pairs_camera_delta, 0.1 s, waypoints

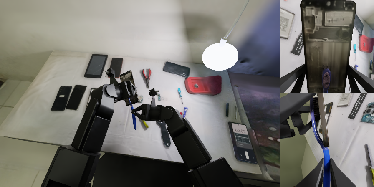R -26 85 577, -85 2 52, 51 21 83, 12. L -57 -9 599, 45 -7 89, 84 -32 -44, 73. Base. Camera 644, 1 -50 -86

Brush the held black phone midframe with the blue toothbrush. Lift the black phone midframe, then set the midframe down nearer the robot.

R: position x=+5 y=+28 z=-5 rotation rx=-0.7 ry=-0.2 rz=-0.1 grip=-12 | L: position x=+0 y=+0 z=+0 rotation rx=-0.7 ry=+0.0 rz=-0.5 grip=-10 | base forward=-1 left=+0 turn_left=-0.1
